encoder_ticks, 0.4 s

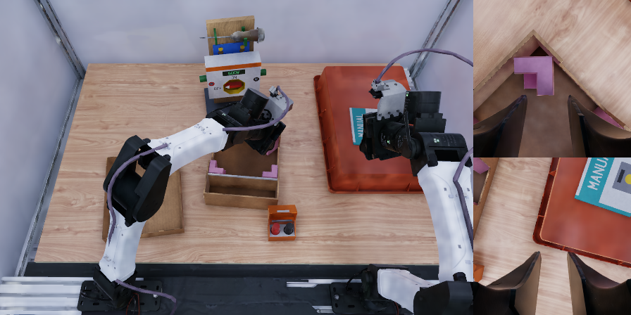R joints -1 67 70 -50 -12 -12, 299 -286 231, 67 19 -71, 26 -96 -1, 29. L joints -41 120 93 -18 7 6, 406 -58 86, 46 -54 -71, -76 -65 1, 43. Camera -164 10 947, 51 2 -86, 1 -100 -1
2032,2807,2840,1484,1909,1912,29,1585,3417,3108,1842,2123,2117,43

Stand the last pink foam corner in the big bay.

2032,2807,2840,1484,1909,1912,29,1582,3454,3133,1861,2120,2115,44
